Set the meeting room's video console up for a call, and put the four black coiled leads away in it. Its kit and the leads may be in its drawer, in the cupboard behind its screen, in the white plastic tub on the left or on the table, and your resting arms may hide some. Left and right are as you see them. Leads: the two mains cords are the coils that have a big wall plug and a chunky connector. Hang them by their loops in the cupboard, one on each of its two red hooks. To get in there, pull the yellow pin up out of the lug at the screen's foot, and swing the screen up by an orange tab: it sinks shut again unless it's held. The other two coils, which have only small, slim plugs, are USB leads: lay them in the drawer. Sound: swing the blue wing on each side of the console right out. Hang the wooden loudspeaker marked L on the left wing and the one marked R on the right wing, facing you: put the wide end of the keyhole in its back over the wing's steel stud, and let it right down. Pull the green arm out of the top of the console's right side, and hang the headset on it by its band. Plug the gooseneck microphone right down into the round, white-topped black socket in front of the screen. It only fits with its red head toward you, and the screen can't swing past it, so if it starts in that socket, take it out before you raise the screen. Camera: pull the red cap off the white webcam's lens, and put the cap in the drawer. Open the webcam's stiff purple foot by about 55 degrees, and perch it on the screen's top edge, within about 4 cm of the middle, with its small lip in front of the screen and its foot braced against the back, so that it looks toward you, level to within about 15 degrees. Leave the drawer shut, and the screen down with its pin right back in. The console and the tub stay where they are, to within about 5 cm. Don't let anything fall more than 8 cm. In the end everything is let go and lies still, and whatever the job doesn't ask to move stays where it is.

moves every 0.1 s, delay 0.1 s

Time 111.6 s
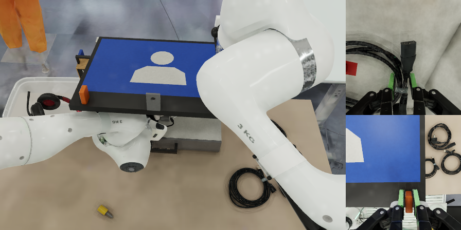C555 R529642360501598521600501493013e579620249 L476719438508511599534593487025e390650312

R502499500 L500505499
R502499500 L500506500
R502500500 L499505500
R502499500 L500505500e506499499
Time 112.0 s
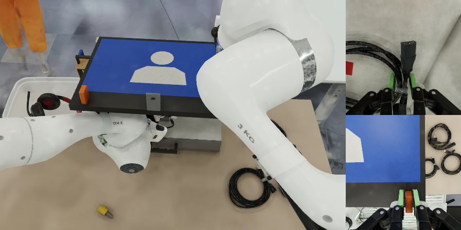C555 R529642360501598521600501493013e579620249 L476721438508511599534593486025e391651313

R502499500 L500504500e506499498
R502499500
R502499500 L500502499
R502499500 L499501499499500500514
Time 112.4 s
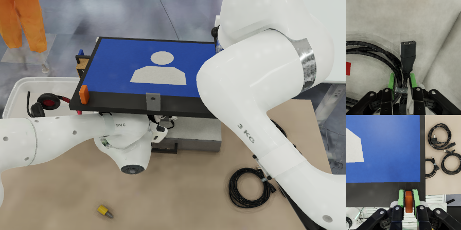C555 R529642360501598521600501493013e579620249 L476721438508510599534593487025e392651312

R502499500 L499501499499500500514
R502499500 L499501499499500500514
R502499500 L499500499500500500507
R502499500
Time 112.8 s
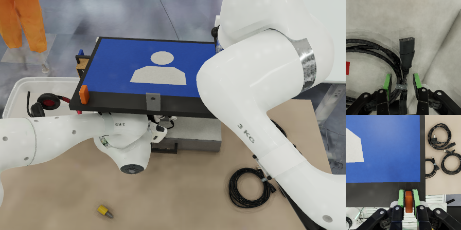C555 R529642360501598521600501493013e579620249 L476722438508511599534593487039e392651312

R502499500
R502499500
R502499500
R502499500
R502499500
R502499500
R502499500
R502499500
R502499500
R502499500
R502499500
R502499500
R502499500
R502499500
R502500500 L499500487
R502499500 L499500473
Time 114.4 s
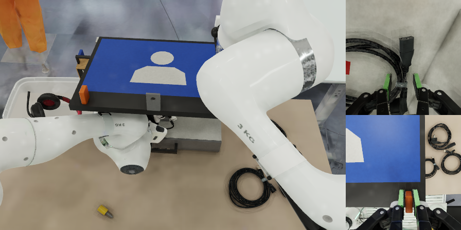C555 R529642360501598521600501493013e579620249 L476722437508511599534593487039e392650312

R502499500 L498499464
R502500500 L497499465
R502499500 L496500468
R502499500 L496500467
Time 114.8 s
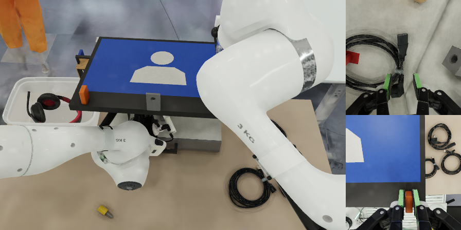C555 R529642360501598521600501493013e579620249 L476722425509511599534593487039e392644306

R502499500 L493493467496498497500
R502499500 L490489467493497495500
R502499500 L488485469492498494500
R502499500 L488487468492498494500e506474454
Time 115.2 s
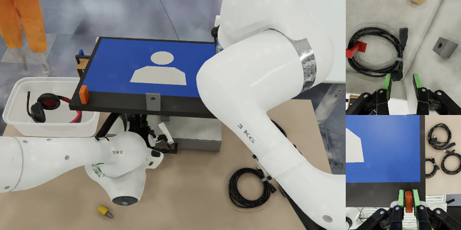C555 R529642360501598521600501493013e579620249 L472719410507517598539590482039e392634293

R502499500 L487489468492497494500e509477451
R502499500 L489485468492497493500
R502499500 L493491480495499496500
R502499500 L491493481494499496495
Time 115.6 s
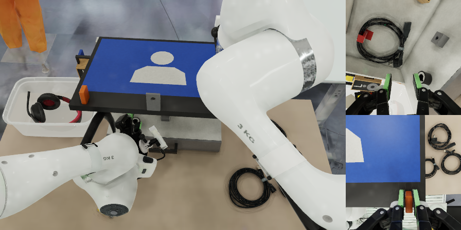C555 R529642360501598521600501493013e579620249 L468713398506526596547584474039e394625274

R502499500 L490493476492497494495
R502499500 L489484468492497493500
R502499500 L495486477496499496500
R502499500 L493493480495499496500
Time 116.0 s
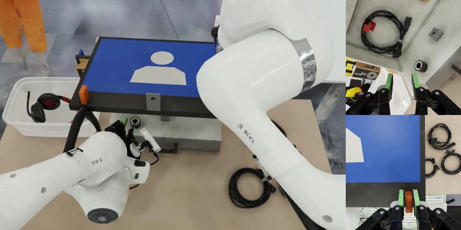C555 R529642360501598521600501493013e579620249 L464709388506534594554578468034e397622256

R502499500 L490493477492498494500
R502499500 L489483468491498493500
R502499500 L495486476496499496500
R502499500 L494492479495498497500
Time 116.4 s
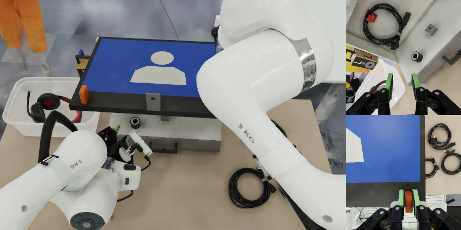C555 R529642360501598521600501493013e579620249 L459705378506543590560570462034e400623240

R502499500 L492493476492497494500
R502499500 L490482468491497493500
R502499500 L494487477496499496500
R502499500 L494493477494498497500
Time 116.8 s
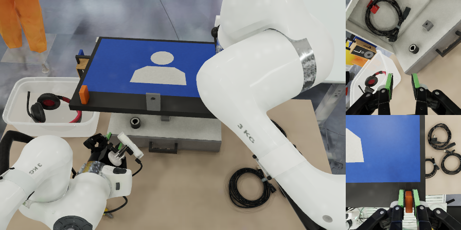C555 R529642360501598521600501493013e579620249 L456701369506550586566563459034e398625227

R502499500 L493489476493497495500
R502499500 L489483466491496494500
R502499500 L493489476495498496500
R502499500 L495490479495498497500
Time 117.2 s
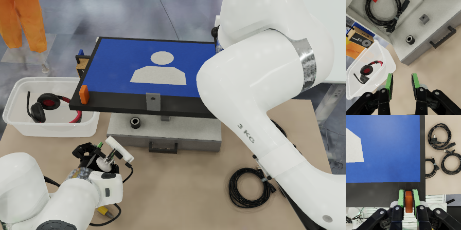C555 R529642360501598521600501493013e579620249 L452697359505558582572554457034e384627218

R502499500 L493488478493497495500
R502499500 L490482467491496494500
R502500500 L494486476494498496500
R502499500 L495478481492496495500
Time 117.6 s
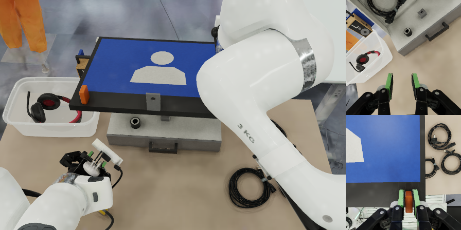C555 R529642360501598521600501493013e579620249 L447692348505565576578545456034e368631212

R502499500 L494465480488493492500
R502499500 L495446479486492492500
R502499500 L497443487487492493500
R502499500 L500446499487492494500
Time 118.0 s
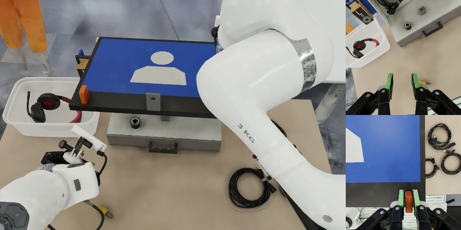C555 R529642360501598521600501493013e579620249 L444676340504576565586530459034e359634212

R502499500 L502446500486492494500
R502499500 L500443496487492494500e519486520
R502499500 L500443495487491495500e522485521
R502499500 L502447507487490495500
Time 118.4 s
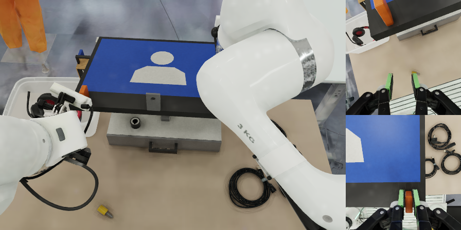C555 R529642360501598521600501493013e579620249 L443653339503586550593516468034e364629221

R502499500 L507449516486490495500
R502499500 L511459531486490495500
R502499500 L512465540486489496500
R502499500 L512477534490492498500
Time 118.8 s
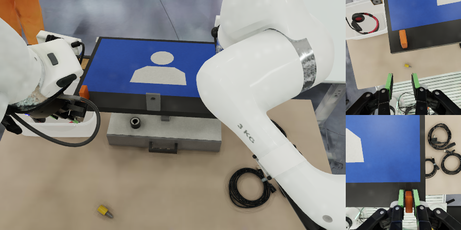C555 R529642360501598521600501493013e579620249 L444637346502594535598506480034e376622235

R502499500 L510484522494496499500
R502499500 L506488510497498498500
R502499500 L503490508498498498500
R502499500 L504495510497498499500
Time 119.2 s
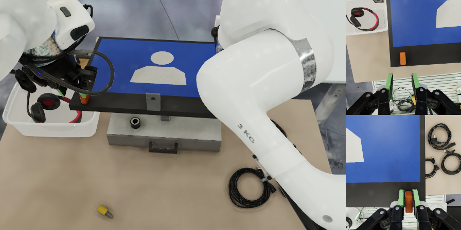C555 R529642360501598521600501493013e579620249 L447630356501597526599502488034e387621254

R502499500 L505496508
R502499500 L504494506498499499500
R502499500 L504494505
R502499500 L504495507498499498500
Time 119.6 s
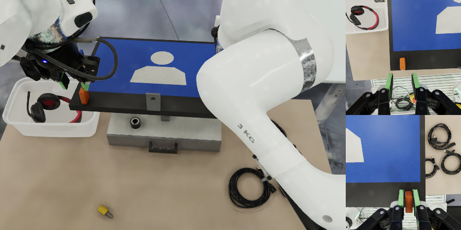C555 R529642360501598521600501493013e579620249 L448629360500598522600502491034e391622261

R502499500 L504496507
R502499500 L502496504
R502499500 L502497501
R502499500 L502498499
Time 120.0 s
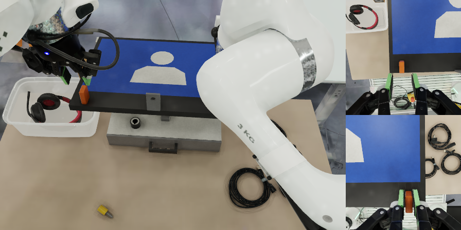C555 R529642360501598521600501493013e579620249 L449628362501598521600500493034e393622265

R502499500 L502499500
R502499500 L502499500
R502499500 L502499500
R502499500 L502499500
R502499500
R502499500
R502499500
R502499500
R502499500
R502499500 L499511502
R502500500 L499521504
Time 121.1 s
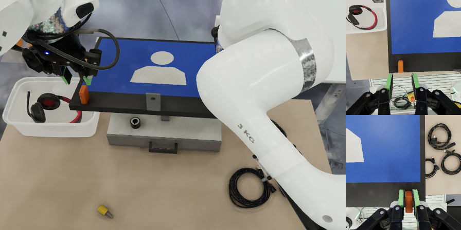C555 R529642360501598521600501493013e579620249 L449628362502598521600500492034e392622265

R502499500 L498525504
R502499500 L498518502
R502499500 L498512501
R502499500 L499509501
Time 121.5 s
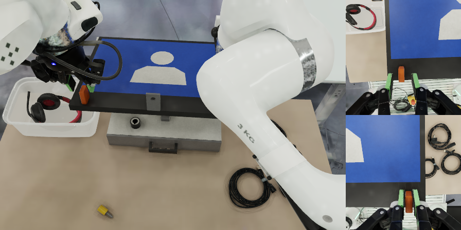C555 R529642360501598521600501493013e579620249 L449636364502598521600500492034e390621261

R502499500 L499509501
R502499500 L499507501
R502499500 L499508501
R502499500 L499507501
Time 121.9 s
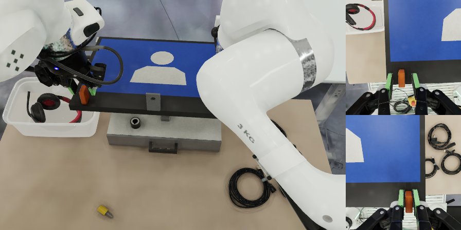C555 R529642360501598521600501493013e579620249 L449640365502598521600500492034e389621260

R502499500 L499507500
R502500500 L499506500
R502499500 L499504500
R502499500 L499502500
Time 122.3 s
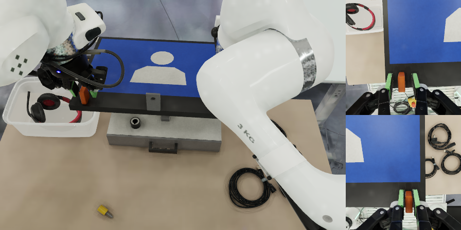C555 R529642360501598521600501493013e579620249 L449642365502598521600500492034e389621259

R502499500 L499500499500500500467
R502499500 L499500499500500500467
R502499500 L499500499500500500469
R502499500 L499500499500500500478
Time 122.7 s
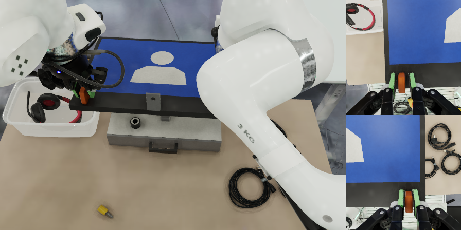C555 R529642360501598521600501493013e579620249 L449642365502598521600500492019e389621259

R502499500 L500500499500500500486
R502500500 L500500499500500500487
R502499500 L500500499500500500487
R502499500 L500500499500500500487
R502499501
R502499501
R502499500
R502499500
R502499501
R502499501
R502499501
R502499501
R502499501
R502499500
R502499501
R502499501
R502499500500500499527
R502499501500500499527
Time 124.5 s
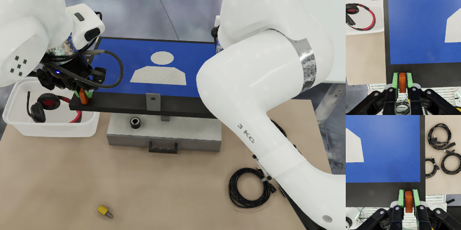C555 R529642360501598521600501493013e579620249 L449642365502598521600500492014e388621259

R502499501500500499527
R501502504500500500518
R501504504500500500510
R500501502
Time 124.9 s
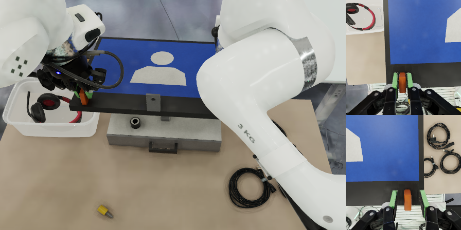C555 R529642360502598521600500493039e579620249 L449643365502598521600500492014e388621259

hold
hold
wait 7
R501479492
R501458483501500500500
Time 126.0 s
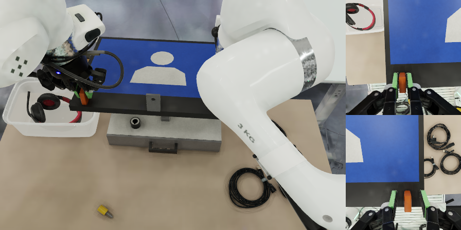C555 R529642360501598521600500493040e579620249 L449643365502598521600500492014e388621259

R503468471504500500519
R504497467507500500519
R505517466508500500517
R503509477506500501508
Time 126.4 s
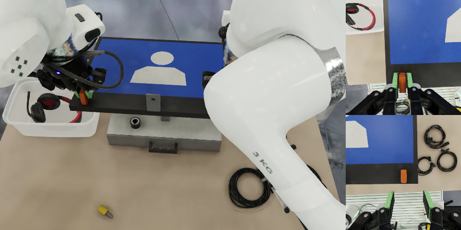C555 R530633349502596528600500493054e581620240 L449643365502598521600500492014e388621259

R504509481505500501515
R505517481507499500514
R508522470510499500514
R506513477507499501505
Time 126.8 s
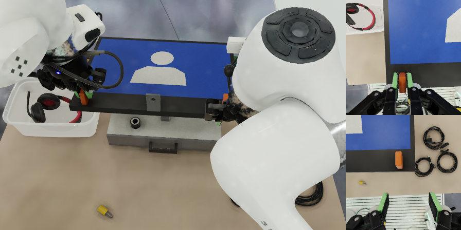C555 R532638339502593537600500494071e585623222 L449643365502598521600500492014e388621259

R507519492506500501504
R507529504507500501505
R511537498510500500500
R508523493507499500500
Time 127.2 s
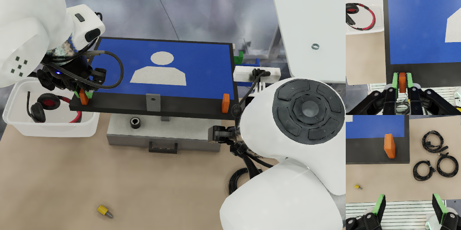C555 R535647335502589546600501494078e589628208 L449643365502598521600500492014e388621259

R506521500505499500500
R507526509506500500500
R511536509508500500500
R508524502506500501500
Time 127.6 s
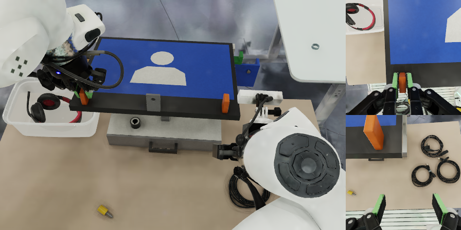C555 R539658336502584554600501494078e592633199 L449643365502598521600500492014e388621259

R507521502506499501500
R507525505507499500500
R511536506509499500500
R508524503506500500500
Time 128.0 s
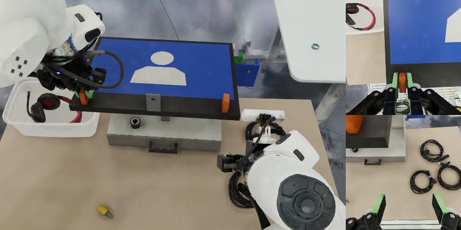C555 R542669337502579562600501495078e594638192 L449643365502598521600500492014e388621259

R507521504506500500500
R508524506506500500500
R511536507509500500500
R508523503506500500500
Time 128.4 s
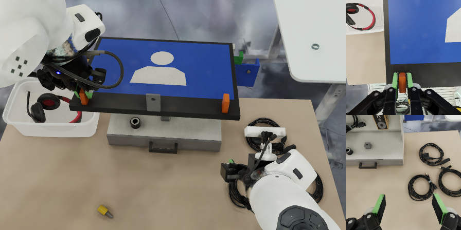C555 R545678339502574567600501496078e594641188 L449643365502598521600500492014e388621259

R504519510507500500500
R501521517508500501500
R503533522511500500500
R502521514507500500500
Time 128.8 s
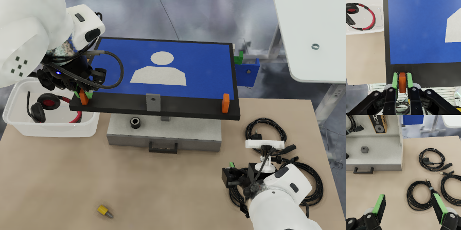C555 R548689343502566575600502496078e590642186 L449643365502598521600500492014e388621259

R495506519506500500500
R487502527507500500500
R487509537509500500500
R494507526506500500500
